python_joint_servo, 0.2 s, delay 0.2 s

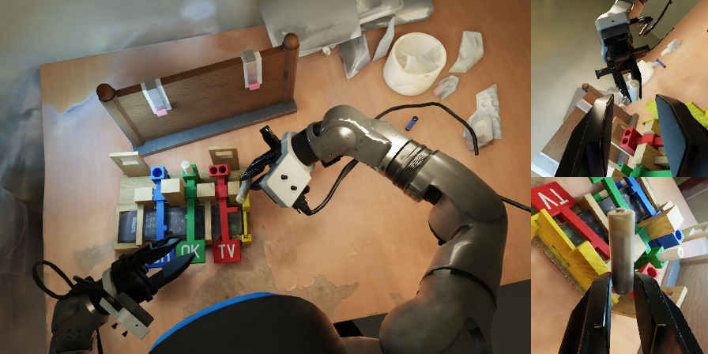R joints -49 -57 42 13 11 -31 56, 289 -75 105, 10 76 -64, 74 37 56, 14. L joints -24 44 -27 27 -20 -77 -46, 222 54 137, 12 -98 15, -61 -19 -77, 30. Camera 90 -14 687, 32 -14 -94, -40 -92 0
right.servo_j([-0.859, -0.989, 0.741, 0.227, 0.193, -0.543, 0.973])
right.gripper.move(0.014)
left.servo_j([-0.418, 0.760, -0.475, 0.466, -0.355, -1.341, -0.796])
left.gripper.move(0.030)

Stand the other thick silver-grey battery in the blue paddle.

right.servo_j([-0.755, -0.937, 0.704, 0.122, 0.164, -0.622, 0.797])
right.gripper.move(0.000)
left.servo_j([-0.417, 0.755, -0.475, 0.464, -0.358, -1.340, -0.798])
